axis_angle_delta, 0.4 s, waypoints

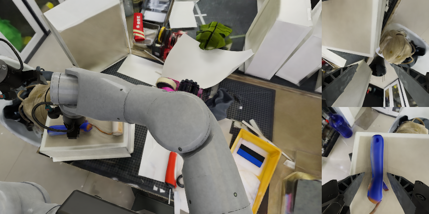R 236 328 131, -16 30 -94, 91 42 -2, 54. L 325 520 188, 33 -1 -94, -46 87 -17, 83. Camera 103 -37 787, 42 14 -90, 32 -95 0

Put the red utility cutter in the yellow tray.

right position: 0.5 -2.9 6.1; rotation: -0.14 0.02 -0.99 7.6; gripper: 5.5
left position: 0.0 0.0 0.0
